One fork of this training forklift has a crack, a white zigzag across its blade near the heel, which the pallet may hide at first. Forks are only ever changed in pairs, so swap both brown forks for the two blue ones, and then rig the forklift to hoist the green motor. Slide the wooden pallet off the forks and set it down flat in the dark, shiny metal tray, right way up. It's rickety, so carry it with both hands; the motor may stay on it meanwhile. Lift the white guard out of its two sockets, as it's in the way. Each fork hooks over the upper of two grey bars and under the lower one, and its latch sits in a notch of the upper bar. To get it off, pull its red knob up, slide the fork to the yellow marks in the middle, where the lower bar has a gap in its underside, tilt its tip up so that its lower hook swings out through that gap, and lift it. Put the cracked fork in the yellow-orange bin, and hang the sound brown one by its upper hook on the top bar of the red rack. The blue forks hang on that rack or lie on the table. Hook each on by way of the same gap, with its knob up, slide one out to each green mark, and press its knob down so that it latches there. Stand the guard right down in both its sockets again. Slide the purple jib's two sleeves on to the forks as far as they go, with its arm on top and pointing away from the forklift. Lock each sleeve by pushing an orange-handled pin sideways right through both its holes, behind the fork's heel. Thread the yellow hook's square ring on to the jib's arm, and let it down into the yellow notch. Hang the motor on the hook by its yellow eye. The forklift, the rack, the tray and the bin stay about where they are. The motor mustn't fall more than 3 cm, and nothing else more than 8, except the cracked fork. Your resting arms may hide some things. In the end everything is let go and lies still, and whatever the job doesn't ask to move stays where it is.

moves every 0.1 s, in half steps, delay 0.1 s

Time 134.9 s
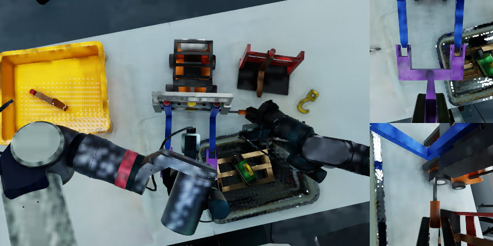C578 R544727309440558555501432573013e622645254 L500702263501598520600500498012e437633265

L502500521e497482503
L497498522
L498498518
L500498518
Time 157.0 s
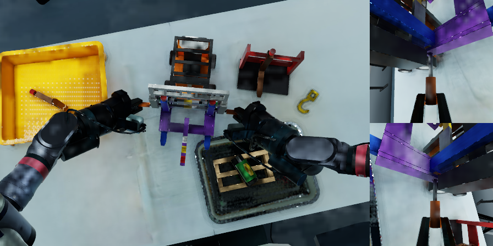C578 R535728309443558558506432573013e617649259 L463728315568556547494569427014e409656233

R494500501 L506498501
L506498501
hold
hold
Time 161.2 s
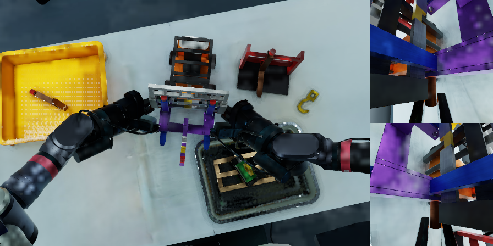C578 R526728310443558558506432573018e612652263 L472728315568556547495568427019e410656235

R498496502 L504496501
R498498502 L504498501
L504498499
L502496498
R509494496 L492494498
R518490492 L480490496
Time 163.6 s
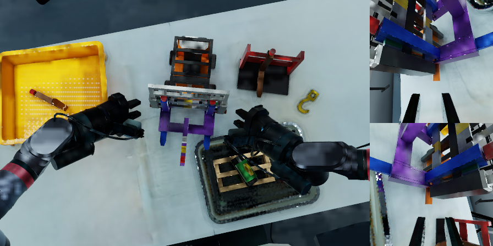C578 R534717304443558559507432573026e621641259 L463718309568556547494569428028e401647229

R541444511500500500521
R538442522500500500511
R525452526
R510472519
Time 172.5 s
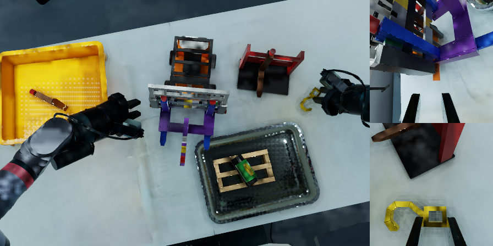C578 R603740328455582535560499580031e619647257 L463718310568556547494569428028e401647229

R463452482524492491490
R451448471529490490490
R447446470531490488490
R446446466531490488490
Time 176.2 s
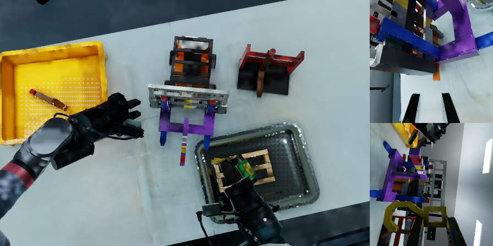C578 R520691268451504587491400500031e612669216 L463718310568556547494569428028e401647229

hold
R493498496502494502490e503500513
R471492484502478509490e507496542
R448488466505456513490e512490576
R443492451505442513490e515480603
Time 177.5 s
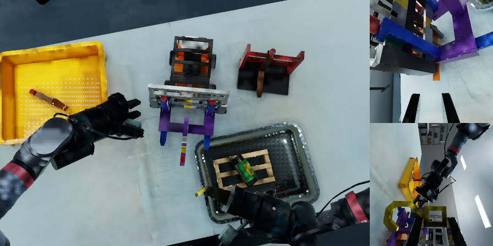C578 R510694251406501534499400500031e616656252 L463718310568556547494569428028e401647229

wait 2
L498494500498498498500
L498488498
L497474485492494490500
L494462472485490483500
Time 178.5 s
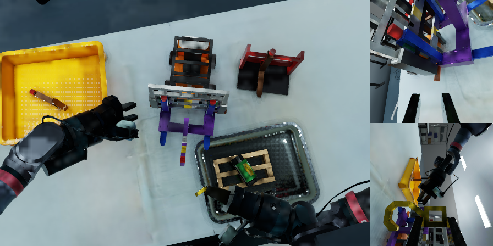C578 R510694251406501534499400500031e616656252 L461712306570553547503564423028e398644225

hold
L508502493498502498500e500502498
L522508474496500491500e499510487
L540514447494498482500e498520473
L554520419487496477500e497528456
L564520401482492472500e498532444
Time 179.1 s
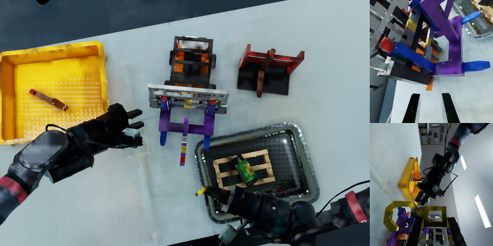C578 R510694251406501534499400500031e616656252 L467713299574548546509561421028e398646221

L568512390480488467500e498532432
L568506382475486464500e500530422
L564496381473482466500e503526417
L560488384470480469500e505518411
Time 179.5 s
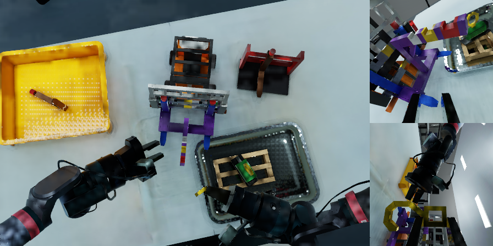C578 R510694251406501534499400500031e616656252 L481715276580537547530545416028e397652207

L554480389467480471500e507510409
L546472399467480473500e510502414
L540468410469482475500e511496421
L534466426472484480500e511492429
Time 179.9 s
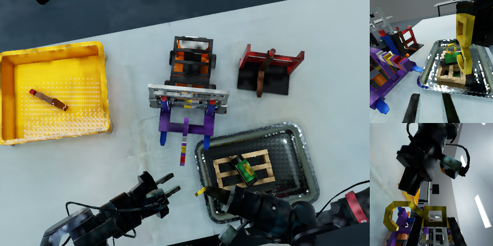C578 R510694251406501534499400500031e616656252 L493709253580531552550514415028e399654188

L527468440477488483500e510490443
L519474457483492486500e507490459
L509486475489494494500e505492477
L504494491e502496492
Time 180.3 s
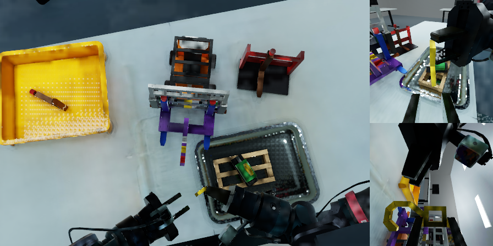C578 R510694251406501534499400500031e616656252 L497704244579531553556499417028e401653179

hold
hold
hold
hold
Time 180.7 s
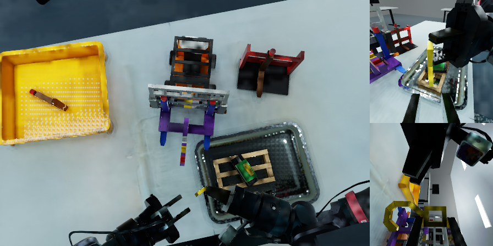C578 R510694251406501534499400500031e616656252 L497703243579531553557498418028e402654178

L517510516e509524514
L556526543500504498500e535570536
L570526548501506496500e544578544
L541508529e525542528
L511502506
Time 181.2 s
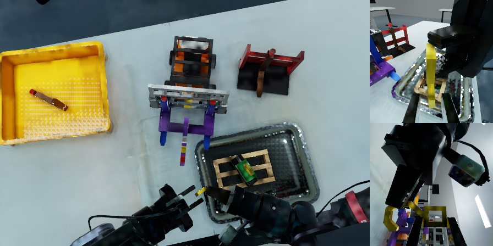C578 R510694251406501534499400500031e616656252 L506707249580530551554498416028e406663183

hold
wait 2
L500486500503498495500e498496498
L496458499514496484500e490488498
L493454496516496483500e488484499
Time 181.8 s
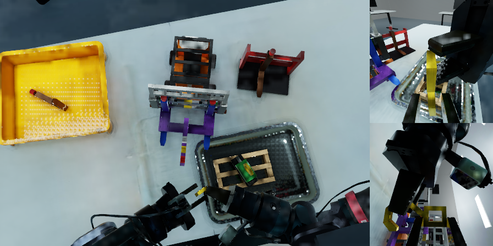C578 R510694251406501534499400500031e616656252 L507705250581525553555498417028e407664184

L495480497506498493500e492492500
hold
hold
hold
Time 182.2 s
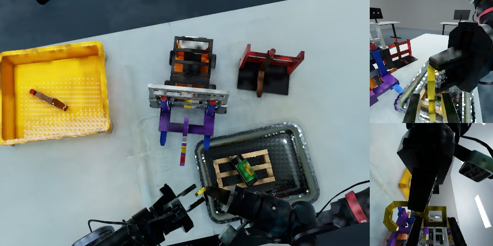C578 R510694251406501534499400500031e616656252 L506700250581518555556499417028e406662184

hold
L500500500500500500473
L500500500500500500473
L500500500500500500488
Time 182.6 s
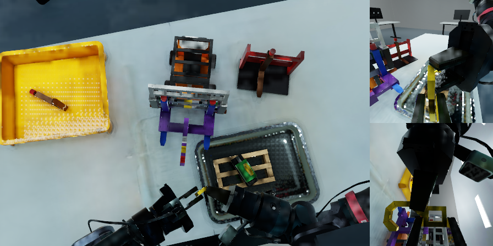C578 R510694252406501534499400500031e616656252 L506700250581518555556499417008e406662184

L500500500500500500494
L500500500500500500494
L500500500500500500494
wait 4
R500500500500500500517
R500500500500500500517
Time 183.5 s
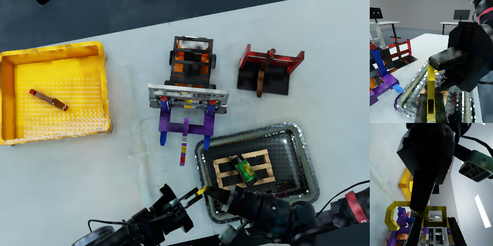C578 R510694252406501534499400500032e616656252 L506700250581518555556499417008e406662184

R500500500500500500513
hold
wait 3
R506500499
R511498496
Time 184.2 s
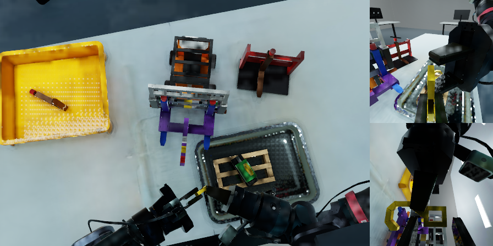C578 R510694251406501534499400501047e616656252 L506700250581518555556499417008e406662184

R515500495
R513498495
R511498496
R511498496
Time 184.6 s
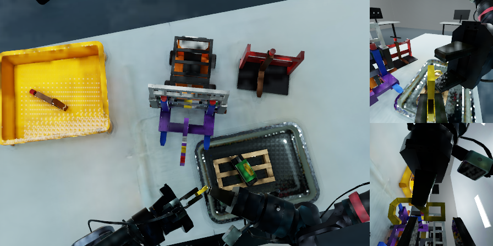C578 R512694251406501534499400500047e617655252 L506700250581518555556499417008e406662184

R509498496
R507498495
R507498495
R509498498
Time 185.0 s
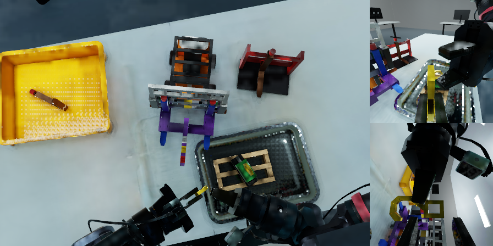C578 R513694250406501534499400500047e618654251 L506700250581518555556499417008e406662184

R509498498
R507498497
R507500497
R507498497
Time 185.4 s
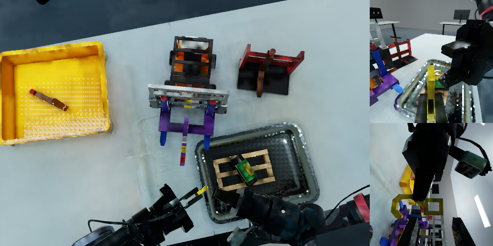C578 R515694250406501534500400500047e619653251 L506700250581518555556499417008e406662184

R507500497e509496488
R505500497e509496488
R506500499
R506498499
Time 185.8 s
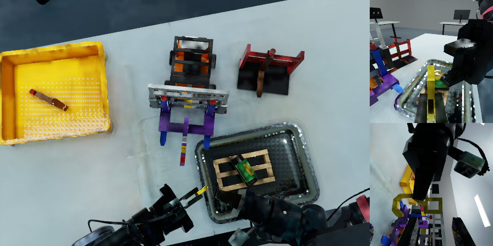C578 R516694249406501534499400501047e620653250 L506700250581518555556499417008e406662184

R507498497
R505498497
R505500497
R505498497
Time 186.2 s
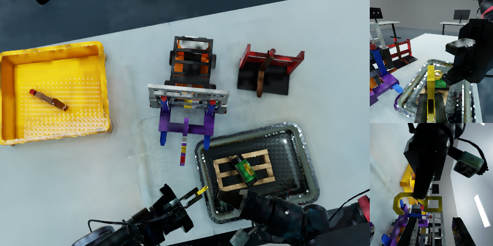C578 R516694249406501534499400500047e620652250 L506700250581518555556499417008e406662184

R504500499
hold
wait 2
R502502500498498498500e504494501
R505510507495496493500e507486506
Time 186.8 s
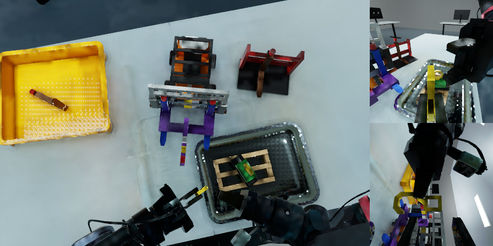C578 R517694249406501534499400501047e621651250 L506700250581518555556499417008e406662184

R507520516491492486500e510474510
R511530523484490480500e513462515
R518534528479488475500e515452517
R526534532478488471500e517442518
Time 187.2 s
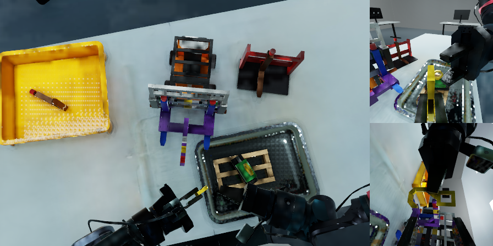C578 R519699252405516527486402511047e623645252 L506700250581518555556499417008e406662184

R534532534475490466500e517436516
R542528532471492463500e516430514
R549520529471494463500e514426511
R556514526471496463500e511428506
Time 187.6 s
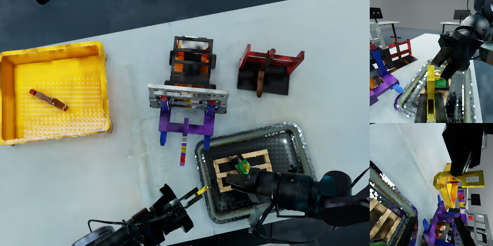C578 R527707257412545513461413530047e626632255 L506700250581518555556499417008e406662184

R557506520473498464500e508430502
R558498516475502466500e506434499
R553492511478504469500e503440497
R545492508483502474500e501452496
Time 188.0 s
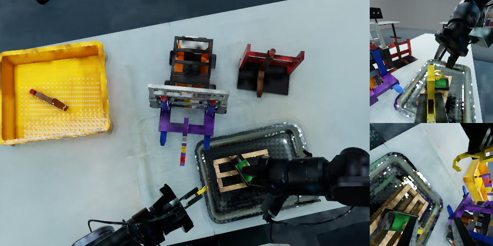C578 R540709261427568501440435547047e628618255 L506700250581518555556499417008e406662184

R534490503488502481500e501464496
R518492502494500489500e501480496
R506496501e500492498
hold
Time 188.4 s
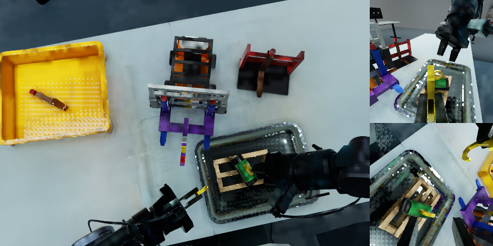C578 R546707261436576496434447552047e628611255 L506700250581518555556499417008e406662184

hold
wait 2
R502504502498500498500e500502500
R512520509495502493500e499512504
R523538517492502488500e498524508
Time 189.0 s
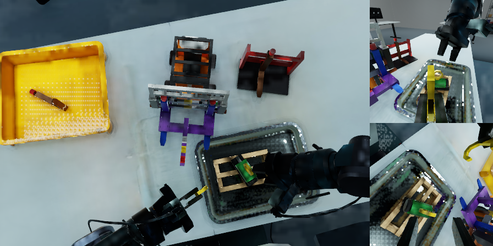C578 R547708262437578495433449553047e628612255 L506700250581518555556499417008e406662184

R530552523487502485500e496536509
R533560527483504482500e496546511
R535562528479506483500e492552510
R530556523472508486500e490558510
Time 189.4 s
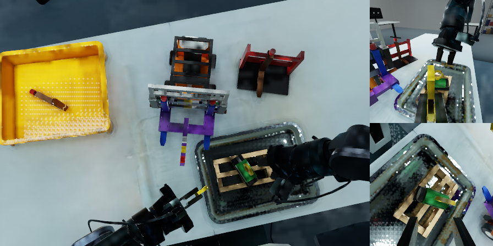C578 R554719266447584488428463559047e627620257 L506700250581518555556499417008e406662184

R523548517468510489500e488564508
R510536512464512496500e485566505
R498524508460514504500e481568502
R487508505459514512500e480568500
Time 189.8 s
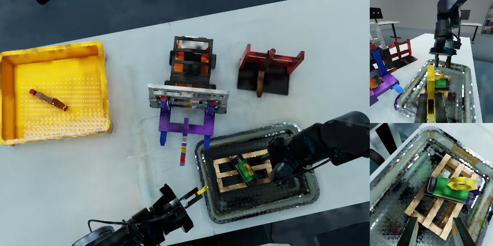C578 R558728269450581470431485571047e624632258 L506700250581518555556499417008e406662184

R477494503459514518500e478564495
R471484502462516523500e479560493
R471476504467516528500e479552491
R474474505473514529500e482544490
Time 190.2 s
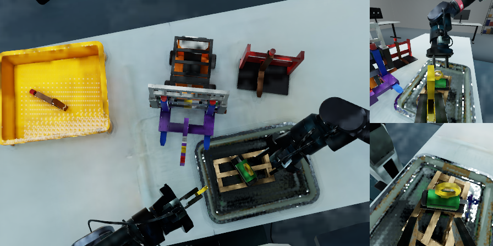C578 R554725269436562454440497580047e620645258 L506700250581518555556499417008e406662184

R480476506479512524500e484538490
R485480505484510519500e487528493
R491488504491506512500e493516496
R496496501497502503500e497508497
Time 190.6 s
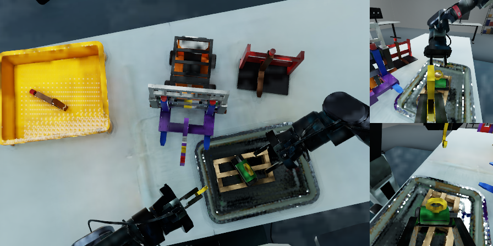C578 R550720270424544452446500584047e617651256 L506700250581518555556499417008e406662184

hold
hold
hold
hold
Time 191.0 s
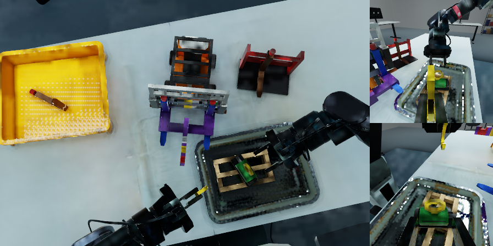C578 R550720271424543452447500585047e617652256 L506700250581518555556499417008e405662185

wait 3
L500500502502502500494e498500508
L500502508503504497494e495502522
L503504517506506493494e494506540
L506506522509510494494e494506558
L505506526510516492494e493504572
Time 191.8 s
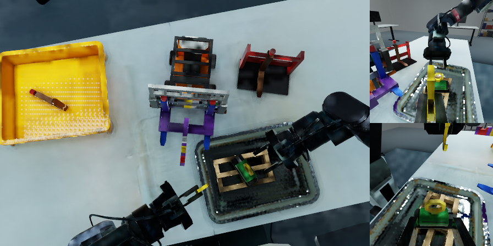C578 R550720271424543452447500585047e617652256 L507701252584514553553499416008e405662190

L503506525512522490494e492498584
L499506524514528493494e495490593
L493508521511534496494e496482597
L486510519508538500494e498472598
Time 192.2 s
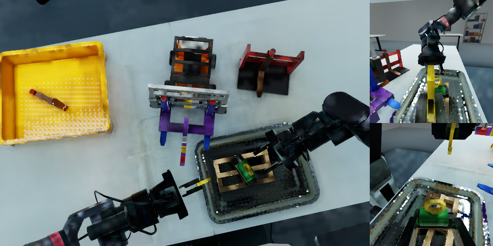C578 R550720271424543452447500585047e617652256 L507702256592504538538501407008e403661207

L476512517505540505494e501464592
L466514517502540511494e502458586
L459516520501538515494e504456577
L455514519499532516494e507458565
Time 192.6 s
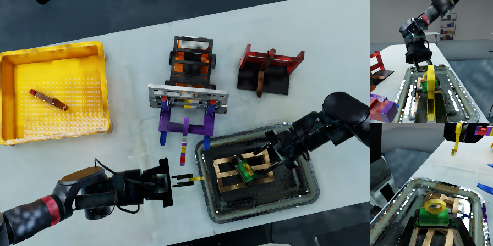C578 R550720271424543452447500585047e617652256 L501705258599507510510502401008e403654224

L455510517499526516494e506460550
L462508514499520514494e505468536
L477504511500512510494e504480521
L491500506499504504494e500492508
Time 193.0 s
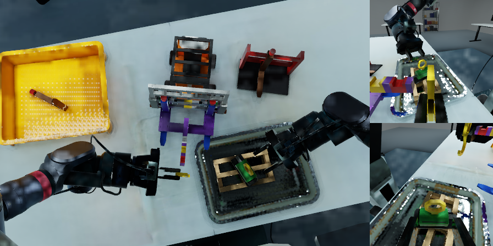C578 R550720271424543452447500585047e617652256 L493707261598517493492501400008e404647234

hold
hold
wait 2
L503502507e505502505
L504504519500504500494e515508517
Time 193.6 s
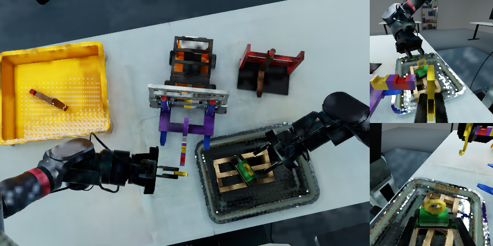C578 R550720271424543452447500585047e617652256 L492707262598518492491500400008e404647235

L508504522e518510520
L507502514e512506511
L503500503
hold
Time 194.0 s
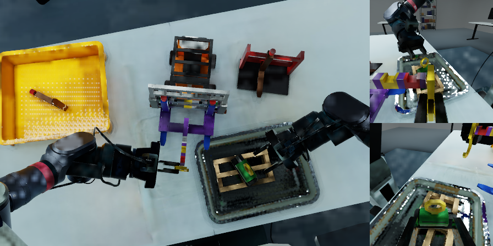C578 R550720271424543452447500585047e617652256 L493708265598518490490500401008e406648237

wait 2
L504500499
L506500499
L506500499
L504500499
L502500502
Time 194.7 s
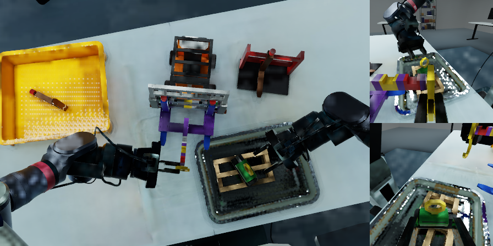C578 R550720271424543452447500585047e617652256 L494708265598518490490500401008e407648237

L501500504
L501498504
L503498505
L503498507
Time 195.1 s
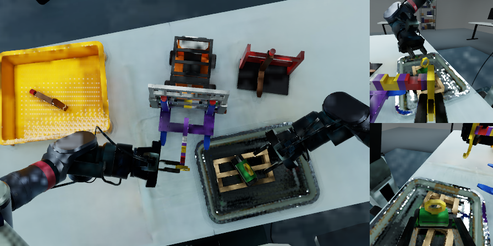C578 R550720271424543452447500585047e617652256 L494708266598518490490500401008e407648238

L501500506
L501500506
L500500508
L500500508
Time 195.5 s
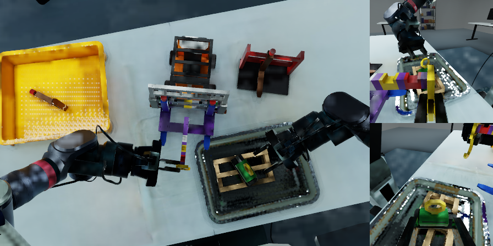C578 R550720271424543452447500585047e617652256 L494708266598518489489500401008e407648238

L502500511
L501500513
L501500515
L499500514
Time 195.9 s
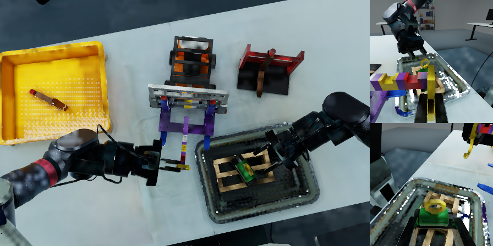C578 R550720271424543452447500585047e617652256 L494708266598517488488500401008e408648239

L499500512
L499500512
L500500510
L500500510
L498500510
L498500510
L498500510
L498500510
L496500507
L495500505
L495500505
L495500503
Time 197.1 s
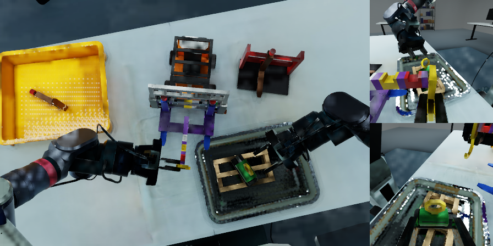C578 R550720271424543452447500585047e617652256 L494708267598518489489500401008e408648239

L496500501
hold
hold
hold
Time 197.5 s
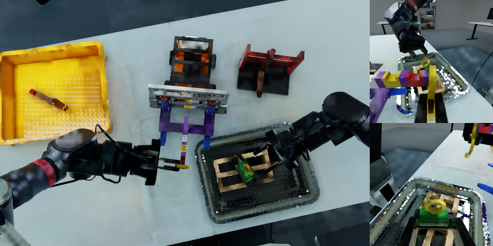C578 R550720271424543452447500585047e617652256 L493708267598518490489500401008e407648238

hold
L500500500
L500500498
L501500496
L501500494
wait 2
